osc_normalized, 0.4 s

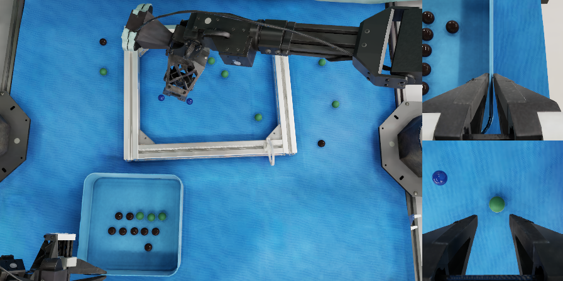R 147 55 51, 5 19 -98, 96 -28 0, 28. L -258 193 62, 0 -73 -68, -100 0 0, 3. Camera -159 11 791, 21 -3 -98, 2 -100 3

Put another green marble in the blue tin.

[0.007, 0.001, -0.004, 0.000, 0.000, 0.000, 0.11, 0.000, 0.000, 0.000, 0.000, 0.000, 0.000, 1.00]
